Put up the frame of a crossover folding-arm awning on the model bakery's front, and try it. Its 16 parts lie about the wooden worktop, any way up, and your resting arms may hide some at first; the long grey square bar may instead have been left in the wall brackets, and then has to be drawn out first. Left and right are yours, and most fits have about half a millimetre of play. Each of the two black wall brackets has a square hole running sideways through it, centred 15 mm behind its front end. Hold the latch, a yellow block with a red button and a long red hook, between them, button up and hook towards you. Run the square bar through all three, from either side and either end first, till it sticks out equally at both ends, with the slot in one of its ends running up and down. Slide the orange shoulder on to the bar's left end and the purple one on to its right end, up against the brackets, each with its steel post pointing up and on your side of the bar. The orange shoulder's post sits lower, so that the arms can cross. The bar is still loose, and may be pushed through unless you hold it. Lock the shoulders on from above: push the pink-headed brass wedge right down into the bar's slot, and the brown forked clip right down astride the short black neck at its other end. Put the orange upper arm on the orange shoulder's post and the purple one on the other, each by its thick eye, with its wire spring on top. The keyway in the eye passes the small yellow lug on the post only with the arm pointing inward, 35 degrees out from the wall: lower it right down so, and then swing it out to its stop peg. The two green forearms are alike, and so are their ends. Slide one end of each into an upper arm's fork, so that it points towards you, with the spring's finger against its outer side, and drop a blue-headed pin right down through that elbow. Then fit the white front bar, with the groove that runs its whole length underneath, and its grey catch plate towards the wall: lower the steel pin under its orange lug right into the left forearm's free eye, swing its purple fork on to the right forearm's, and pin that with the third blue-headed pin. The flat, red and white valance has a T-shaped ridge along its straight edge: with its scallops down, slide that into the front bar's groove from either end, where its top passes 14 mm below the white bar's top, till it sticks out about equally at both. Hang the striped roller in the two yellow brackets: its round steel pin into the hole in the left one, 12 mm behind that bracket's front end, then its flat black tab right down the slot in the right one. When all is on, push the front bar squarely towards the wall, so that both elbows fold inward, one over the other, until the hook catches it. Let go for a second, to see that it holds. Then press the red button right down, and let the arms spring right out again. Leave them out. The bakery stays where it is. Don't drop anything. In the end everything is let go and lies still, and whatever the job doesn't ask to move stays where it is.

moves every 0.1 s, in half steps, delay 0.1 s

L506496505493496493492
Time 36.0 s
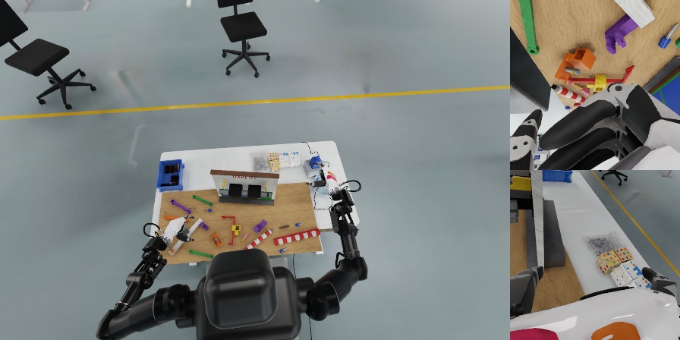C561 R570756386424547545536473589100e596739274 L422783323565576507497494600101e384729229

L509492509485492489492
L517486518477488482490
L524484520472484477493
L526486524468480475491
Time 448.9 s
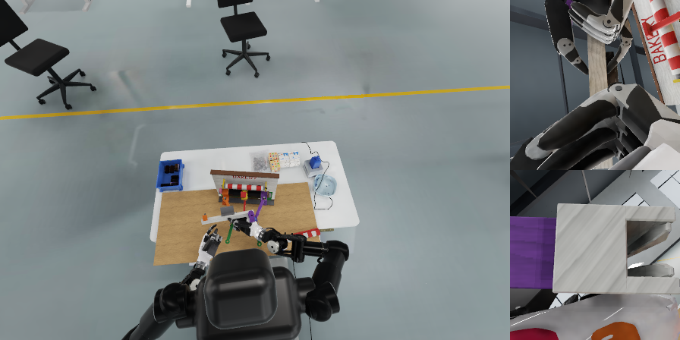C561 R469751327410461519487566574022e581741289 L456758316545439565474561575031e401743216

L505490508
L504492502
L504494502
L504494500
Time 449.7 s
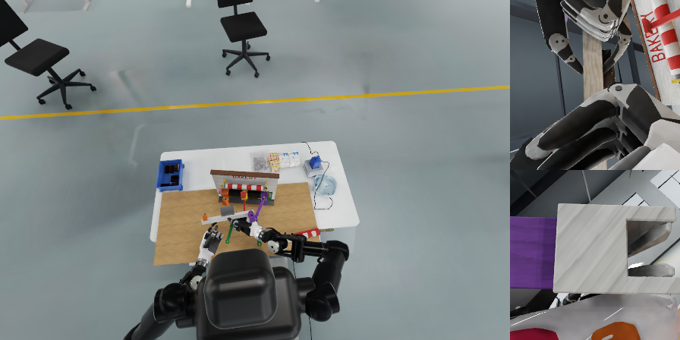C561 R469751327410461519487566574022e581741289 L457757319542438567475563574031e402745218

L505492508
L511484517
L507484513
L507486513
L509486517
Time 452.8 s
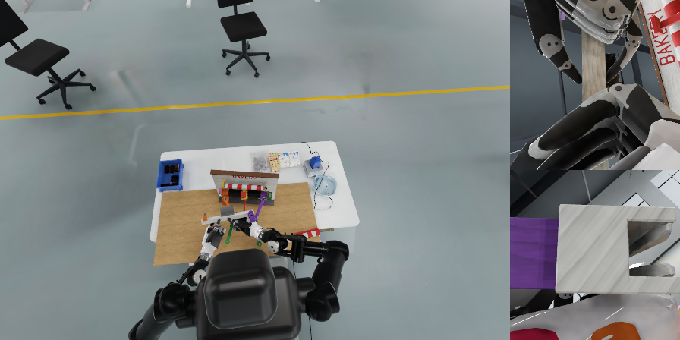C561 R469751327410461519486566574025e581741289 L460752324542438566475562574023e403748222

hold
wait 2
R500500500500500500507
R500500500500500500507
R500500500500500500505
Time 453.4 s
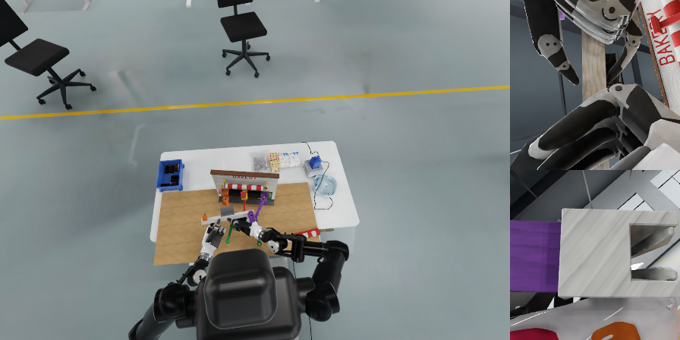C561 R469751327410461519486566574029e581741289 L460752324542438566475562574023e403748222

hold
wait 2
R508504499
R516506497
R533514493
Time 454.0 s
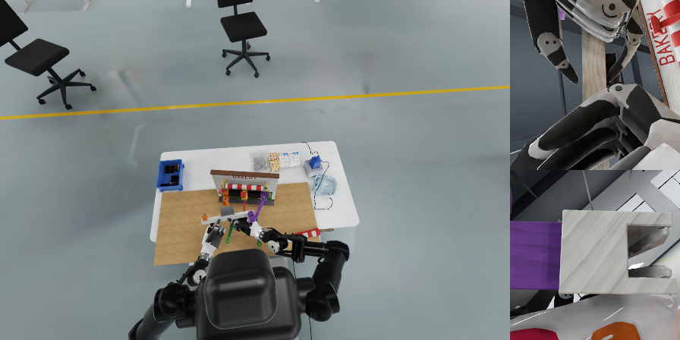C561 R470752327410460519486566574030e582741289 L460752324542438566475562574023e403748222

R543520490
R529516494
R510506499
hold
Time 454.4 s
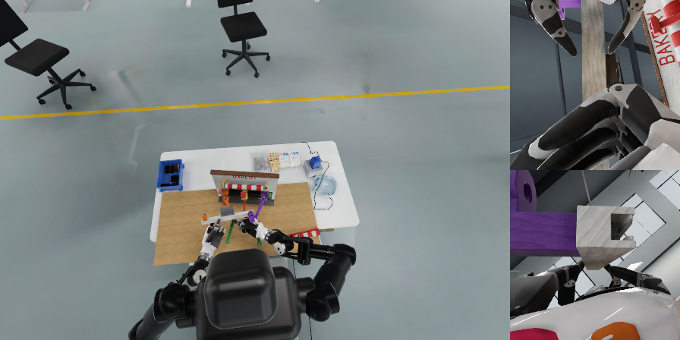C561 R476754326410461519487566574030e587739285 L460752324542438566475562574023e403748222

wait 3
R505500492492498501500
R507500485484498505500
R516500475471498508500
R523502468463496509500
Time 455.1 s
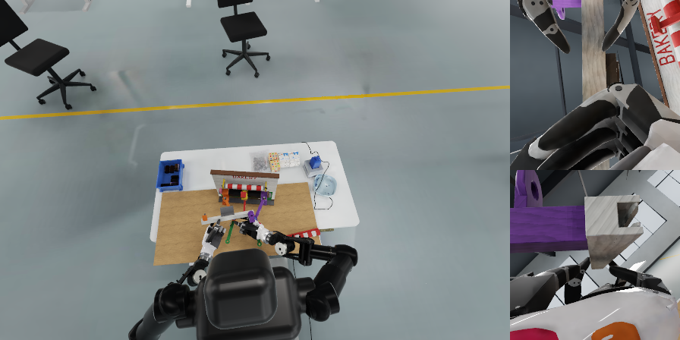C561 R477754324411460521485570570030e588739285 L460752324542438566475562574023e403748222

R538498461459496510500 L498504498495500494490
R550498456455496512500 L497506494489502487490
R572492454461496509500 L495528484482504476490
R592486456467496505500 L496550478477506470490
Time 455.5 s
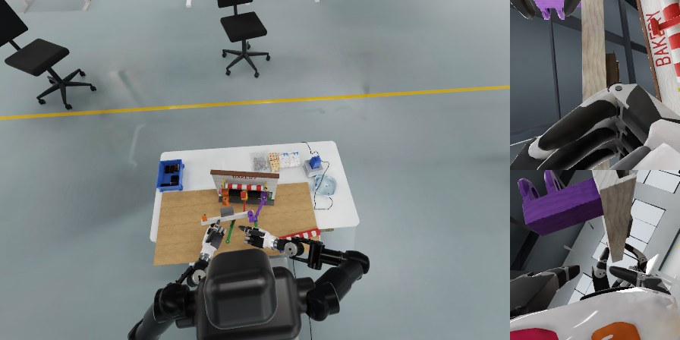C561 R486753314413460531475588541030e598733276 L460754323538438569481568571023e403747221

R604482477492500499500 L503570470468514471490
R611482496515504493500 L509574463464522473490
R605490519533506487500 L522564454463528487490
R597496537544508484500 L533554449464534499490
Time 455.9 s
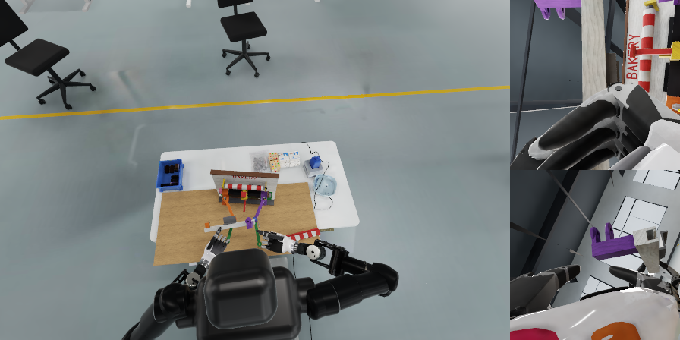C561 R503748310414460531472588538030e610717264 L461764317533446577503582557023e401744218

R580508555543508486500 L545536446469538513490
R565518562539506485500 L549524446472538524490
R543522562529506490500 L551522450478532526490
R527526557521504494500 L550530454483526529490
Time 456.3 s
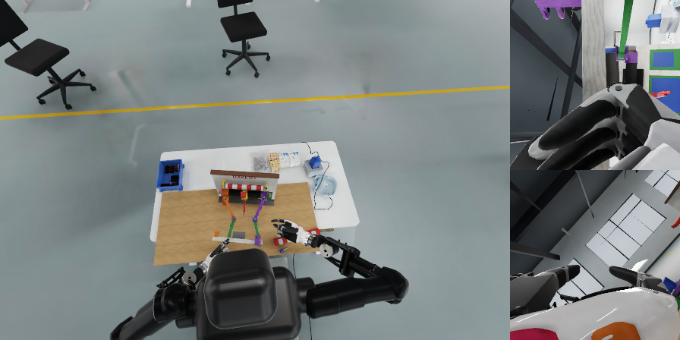C561 R521750321410461521484573567031e612709260 L471774304559473576506595529023e393739222

R512522543514502497500 L537538467490516521490
R507520535508502499500 L528538482497508510490
R500510518 L515540493497504506490
R499502506e498514498 L506534501
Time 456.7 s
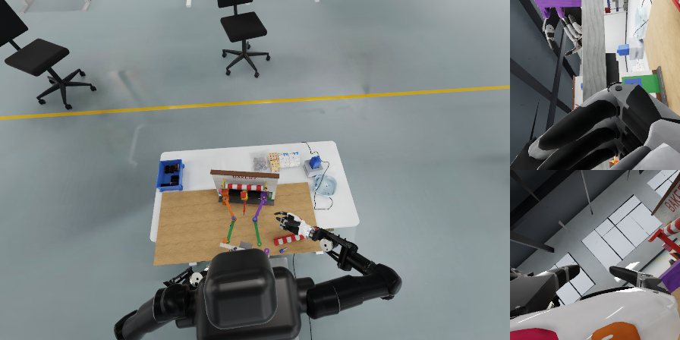C561 R524754329410461520487567573031e610715262 L477782297570487570497597522023e393741226

Re498510496 L504516502
L502504500
hold
hold
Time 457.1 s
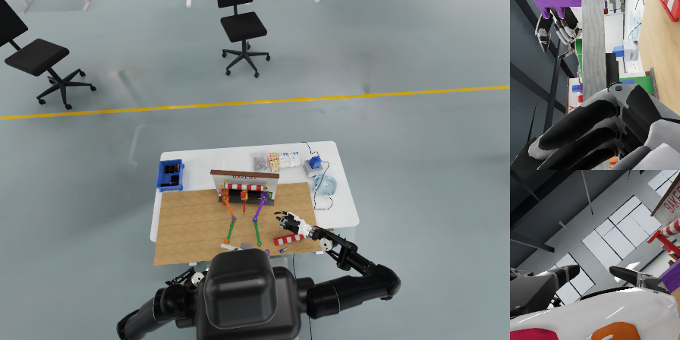C561 R524754329410461519487566574031e610716262 L478786297570487570496598521023e394742227

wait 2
L502498502500500498490
L502498500498498498490
L502498500496498498490
L500498500496498496490
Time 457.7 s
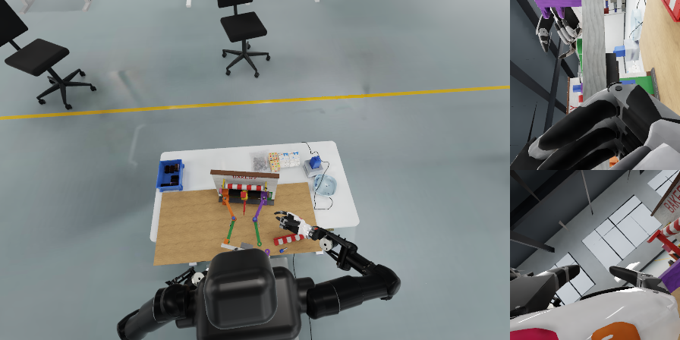C561 R524754329410461519487567573031e610717262 L478785298570487571497598521023e395743227

hold
L500502498
L500506498
L500508498
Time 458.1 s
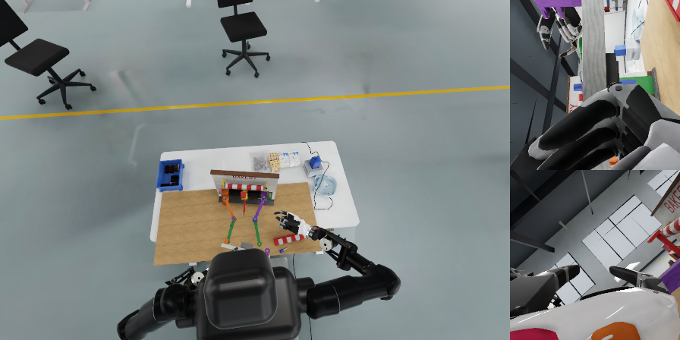C561 R524754329410461519487567574031e610717262 L478785298569487571498598521023e395743226

L502508500
L502508500
L500508502
L500508502
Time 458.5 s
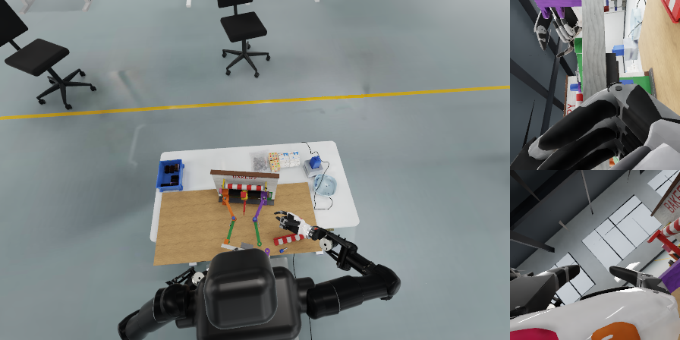C561 R524754329410461519487567574031e610717262 L478787298569487571498598520023e395743226

L500510502
L502510502
L502508502e497502512
L502508502e495500512
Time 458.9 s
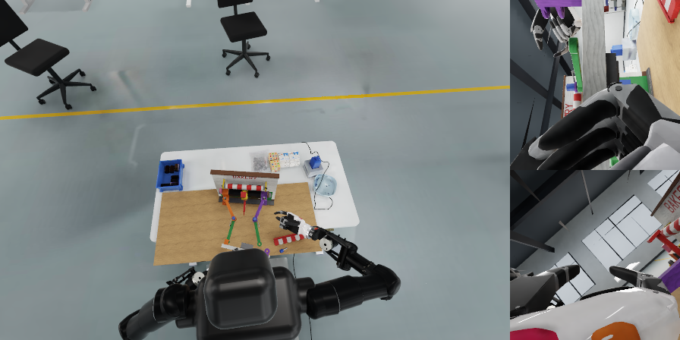C561 R524754329410461519487567574031e610717262 L478789298569487571498598520023e395744227

L497506506
L496502502
hold
hold
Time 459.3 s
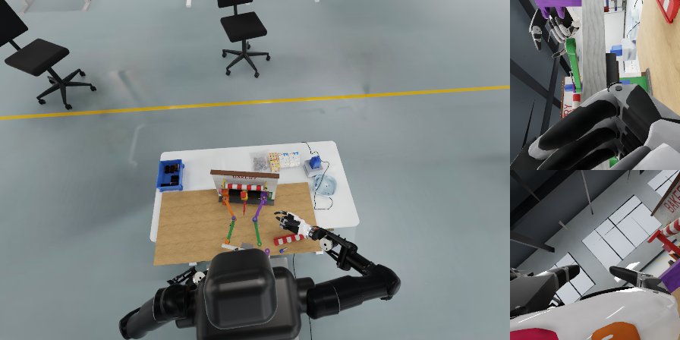C561 R524754329410461519487567574031e610717262 L478789298569487571498598520023e395744228

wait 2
L500504502
L502508502
L502510502
L504508502
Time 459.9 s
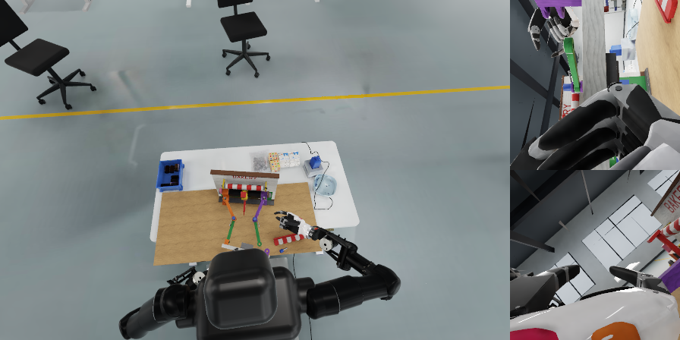C561 R524754329410461519487567574031e610717262 L478790298569487571498598520023e395744228

L502508502
L502508502
L502508502
L502508502
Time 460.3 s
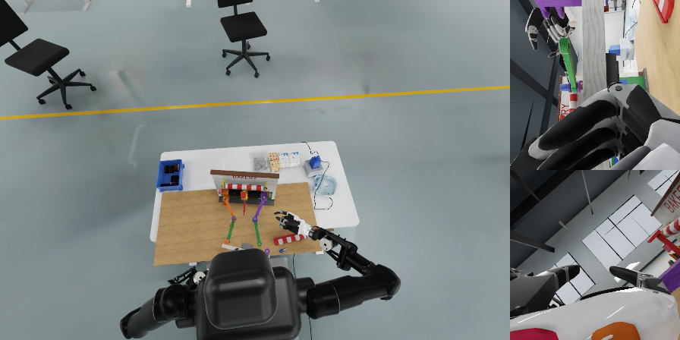C561 R524754329410461519487567574031e610717262 L478792299569487571498598520023e395744229

L502508502
L502508502
L502508502502500502490
L502504502
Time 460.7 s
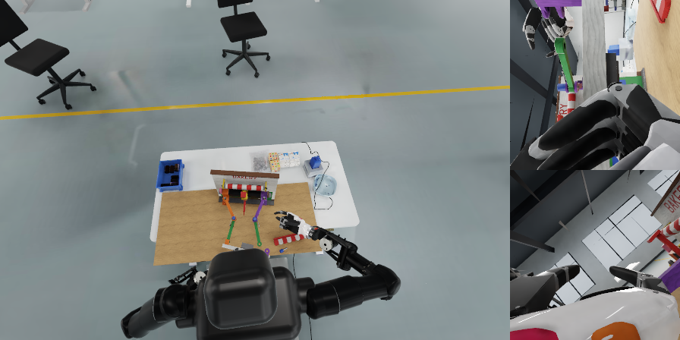C561 R524754329410461519487567574031e610717262 L479793299569487571498598520023e396745229

L500502502
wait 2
L496502502
L492502501
L488502501
L486502501
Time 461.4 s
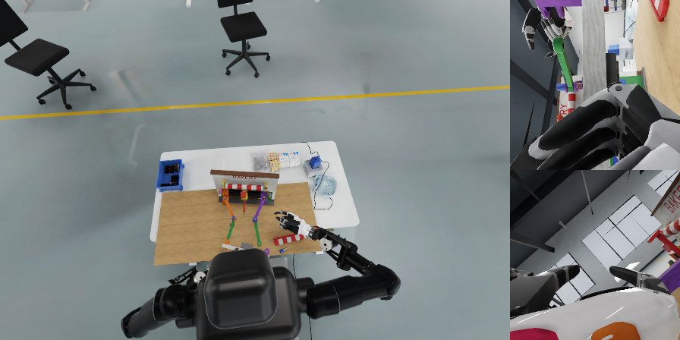C561 R524754329410461519487567574031e610717262 L478793299569487571498598521023e396745229

L486502499500498500490
L486502499
L486504499
L486504499498498502490
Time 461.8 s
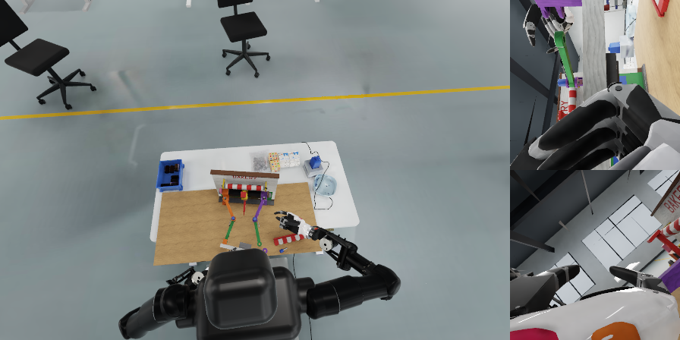C561 R524754329410461519487567574031e610717262 L476793299568486572498598521023e394743228

L486504499
L488502499
L488500499500498500490
L488500499
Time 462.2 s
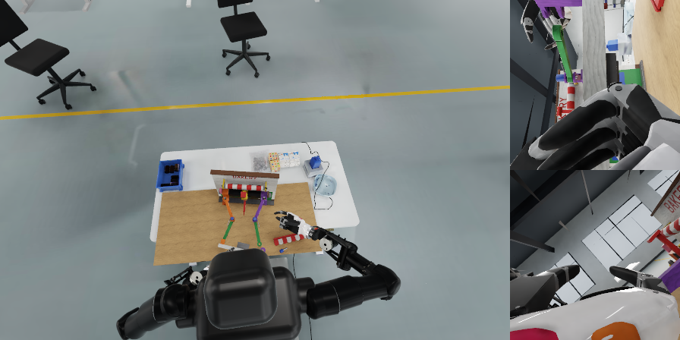C561 R524754329410461519487567574031e610717262 L473794300568487572497598520023e393742228

L492500499
L494500499
L492500499
L492500499
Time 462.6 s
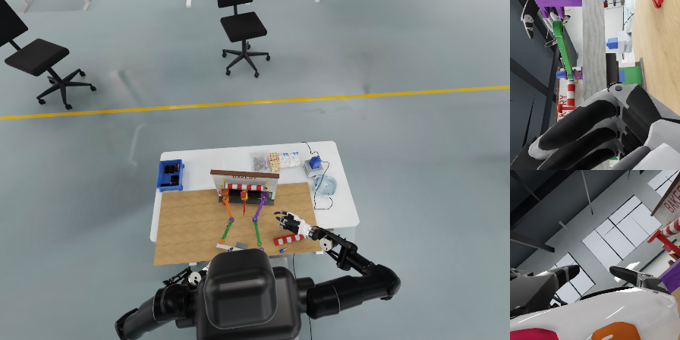C561 R524754329410461519487567574031e610717262 L472794300567487573497598520023e393741228

L492502499
L490502499500498500490
L490502499
L490504497
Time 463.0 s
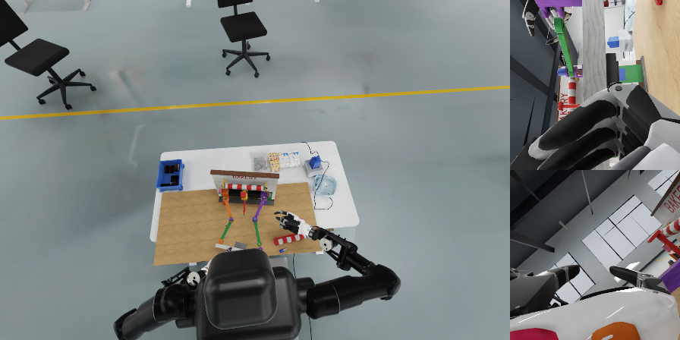C561 R524754329410461519487567574031e610717262 L470794300567487573497598521023e392740227

L490502499
L490502499
L496502500500496500490
L500502500500494500490
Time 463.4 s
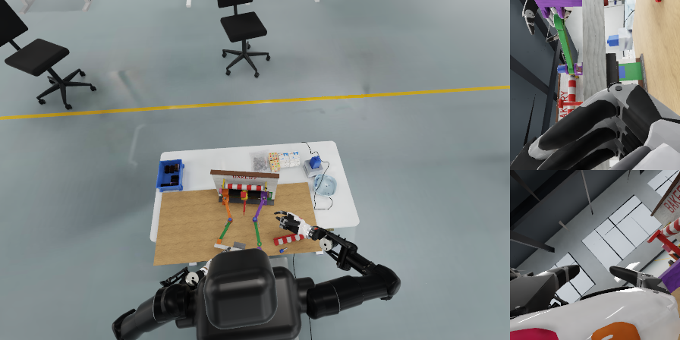C561 R524754329410461519487567574031e610717262 L469794300567487573497598521023e391740227

L502502500498492498490
L502502502498494498490
L504500502498494498490
L502500502500494500490
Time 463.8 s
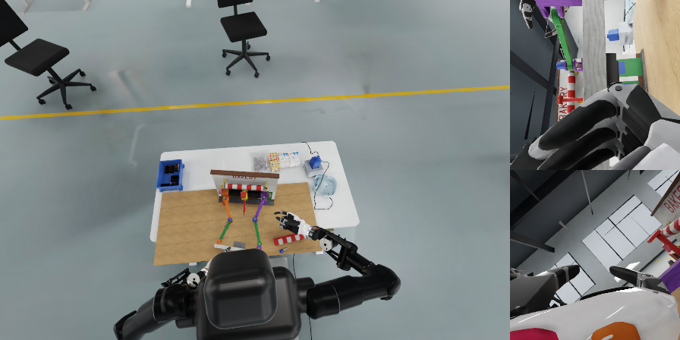C561 R524754329410461519487567574031e610717262 L469794300564486576497598521023e393740226

hold
hold
hold
hold
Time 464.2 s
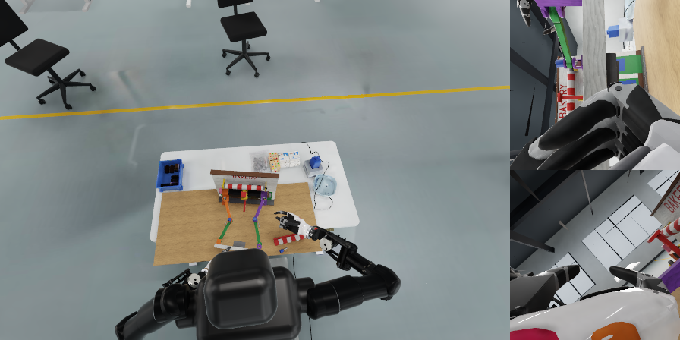C561 R524754329410461519487567574031e610717262 L469794301561486578496598520023e394741225

L502500500498496500490
L502500500498494498490
L504500500498494498490
L502500502498494500490
L502500502496494500490
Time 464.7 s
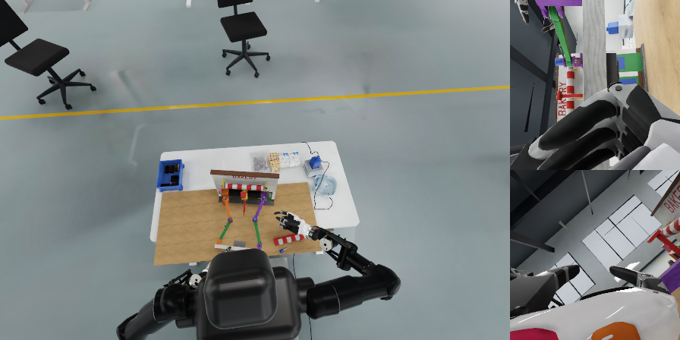C561 R524754329410461519487567574031e610717262 L470794301559487580496598520023e395742224

L502500502496494498490
hold
hold
hold
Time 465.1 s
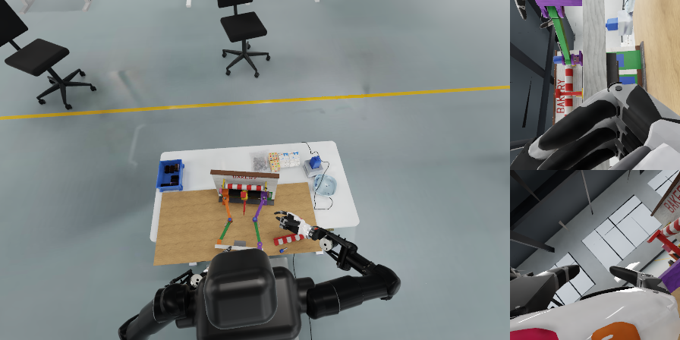C561 R524754329410461519487567574031e610716262 L470794301557487581496598518023e396743223

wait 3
R500502496505496494500
R503502492509492487500
R507512489516488477500
R507522485523484472500
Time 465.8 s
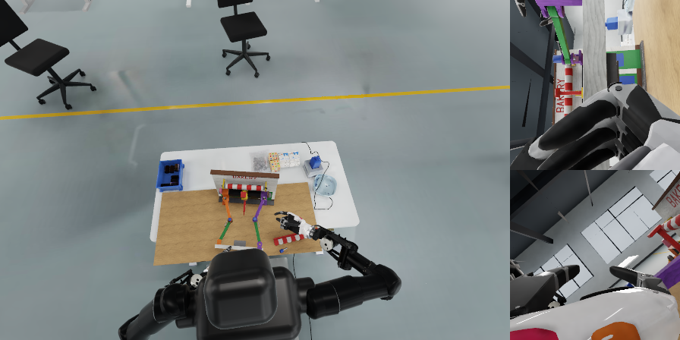C561 R524755328407467514489564576031e610715262 L470794301556487582496598518023e396743223

R510534481525480466500
R512540479527478462500
R512544479528478460500
R512544479528480460500
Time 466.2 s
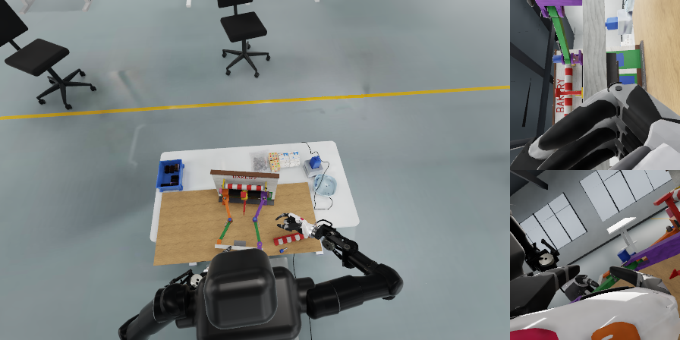C561 R526762324401488497491553585031e611713262 L470794301556487582496598518023e396743223

R510544479528478460500
R510546477528478460500
R510546477527478462500
R508546475527478462500
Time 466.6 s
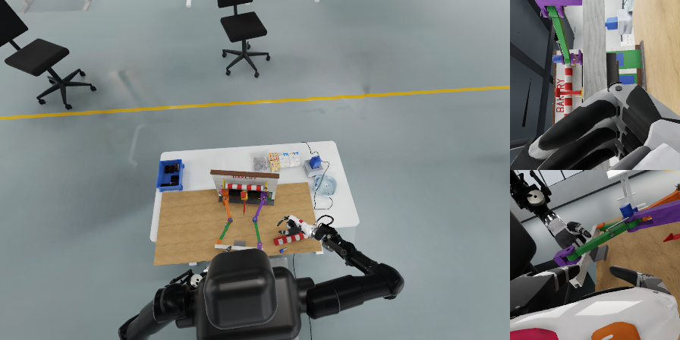C561 R529775319405524480490535593031e611712262 L470794301556487582496598518023e396743223

R508546477527478462500
R506546474527478462500
R506548474527478462496
R504548472525478462500
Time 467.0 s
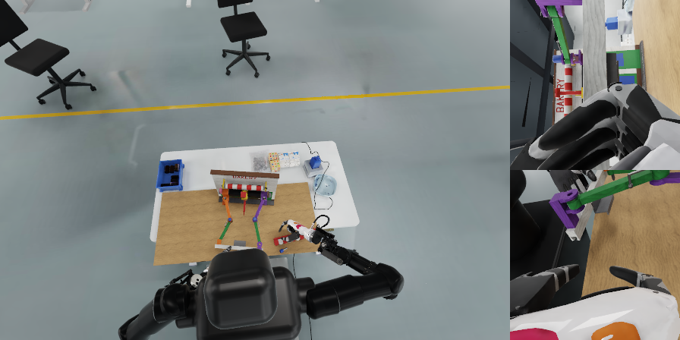C561 R532784315419552475483520596031e611712262 L470794301556488582496598518023e396743223

R504548474525478462500
R502548474527476462500
R502550474527476462500
R500552472525478464500
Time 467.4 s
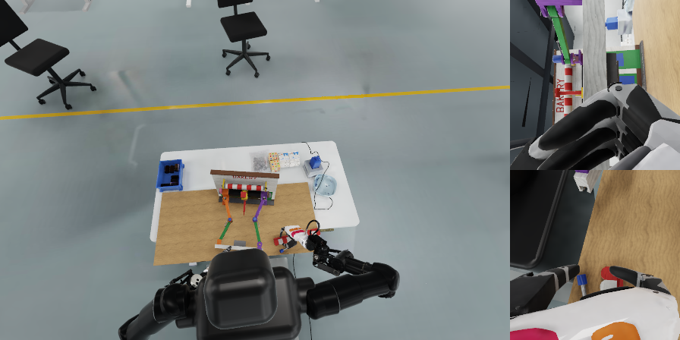C561 R535797310447582478469505595031e610716264 L470794301556488582496598518023e396743223

R500552472523480466500
R500550472521480468500
R500546476518482473500e487554485
R500542478516486477500e487562461
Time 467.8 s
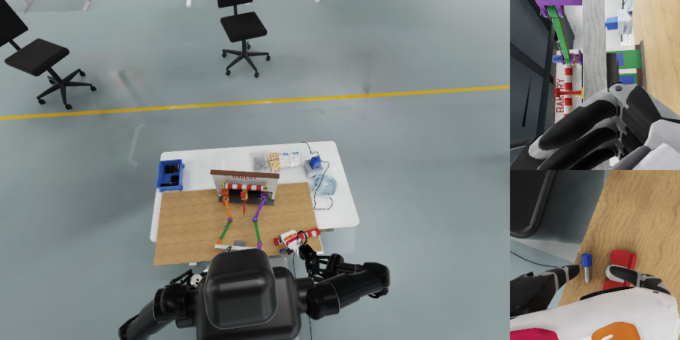C561 R537806306470595487457499590031e607724266 L470794301556488582496598518023e396743223

R502542480510492483500
R500538482505494488500
R501520492503498494500
R501508494
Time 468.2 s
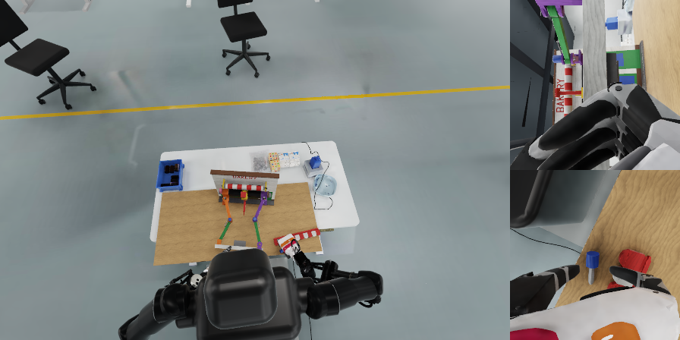C561 R537814303485599495449496586031e605734260 L470794301556488582496598518023e396743223

hold
hold
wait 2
R500514500
R500530500
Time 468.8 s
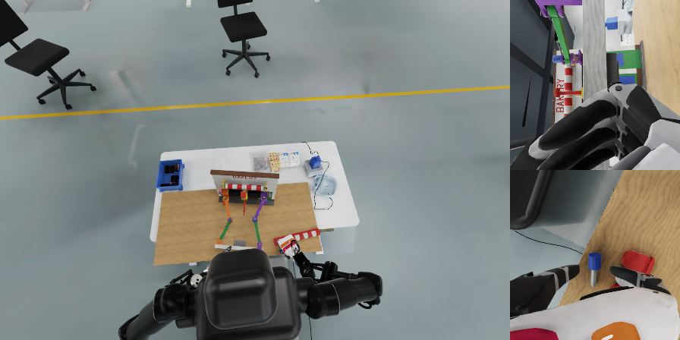C561 R537815303485599495449497586031e604735259 L470794301556488582496598518023e396743223

R498536496
R498534496500502500500e486530473
R498526498e489528469
R499524494
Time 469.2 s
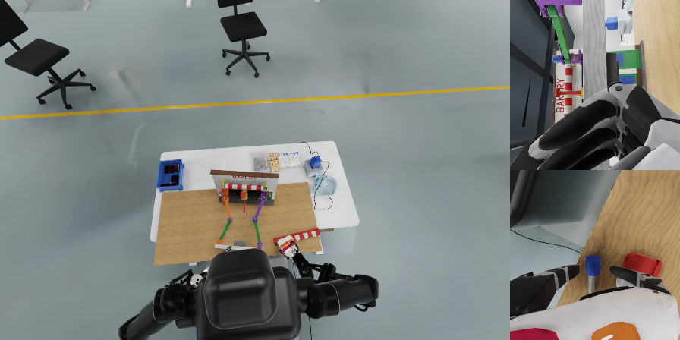C561 R537821304485599496450496586031e602739257 L470794301556488582496598518023e396743223

R498512496498500500494
R498502498500500500494
hold
hold
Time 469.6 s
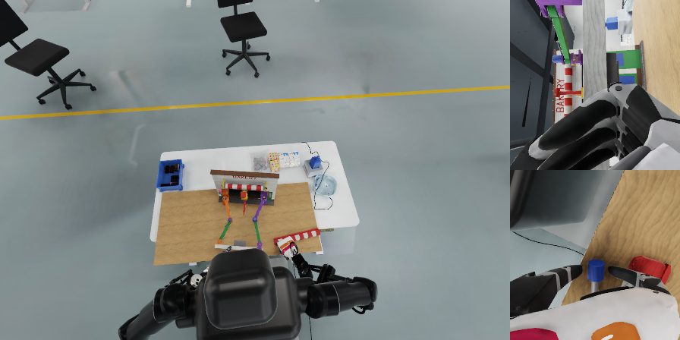C561 R538823303486599495450497587026e601741255 L470794301556488582496598518023e396743223

hold
hold
R500500500500500502494
R500500500500500502494
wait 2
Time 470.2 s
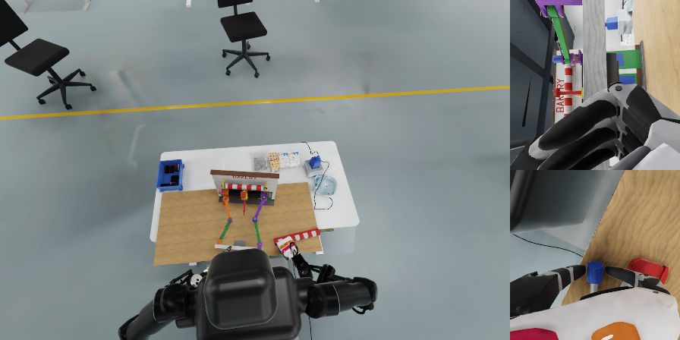C561 R537823303484599495450496587020e601741255 L470794301556488582496598518023e396743223

hold
hold
R500500500500500500483
R500500500500500500483
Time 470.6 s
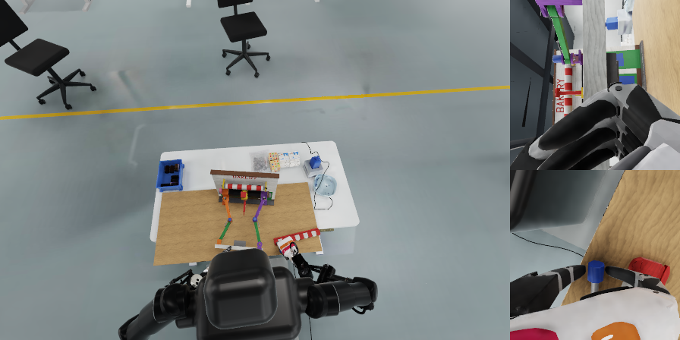C561 R537823303485599495450496587017e601741255 L470794301556488582496598518023e396743223

R500500500500500500490
R500500500500500500490
R500500500500500500490
R500494500
R500490500
R500480502
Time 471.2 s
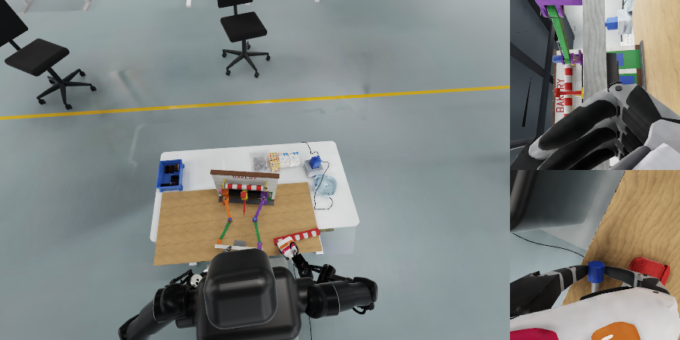C561 R537823303485599495450497587014e602741254 L470794301556488582496598518023e396743223

R500474502e506494482
R500466502e506494478
R498466496
R500478498
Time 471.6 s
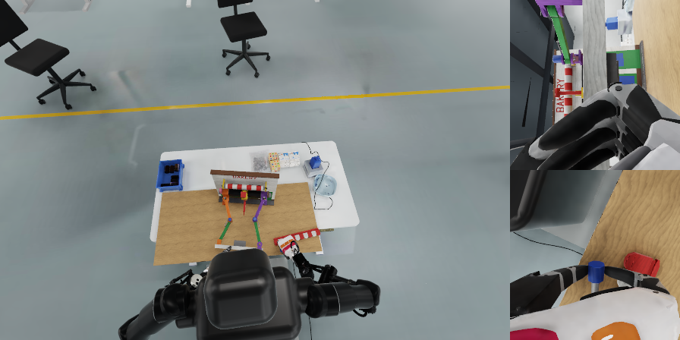C561 R537818303485599495450496587014e603740252 L470794301556488582496598518023e396743223

R500492502
hold
hold
hold
